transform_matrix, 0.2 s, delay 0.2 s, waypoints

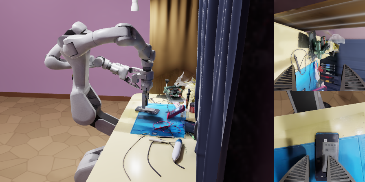R 402 11 54, -4 0 -100, 23 97 -1, 45. L 360 250 148, 92 -3 -38, 38 -1 93, 119. Camera 530 -1766 802, -10 93 -34, 99 10 0
right matrix: -0.971 0.234 -0.035 0.402 0.235 0.972 0.000 0.011 0.034 -0.008 -0.999 0.054; gripper: 0.045
left matrix: 0.034 0.379 0.925 0.360 0.999 -0.010 -0.033 0.250 -0.003 0.925 -0.379 0.148; gripper: 0.119

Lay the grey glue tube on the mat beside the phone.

right matrix: -0.930 0.366 -0.015 0.432 0.365 0.930 0.034 0.014 0.027 0.027 -0.999 0.064; gripper: 0.046
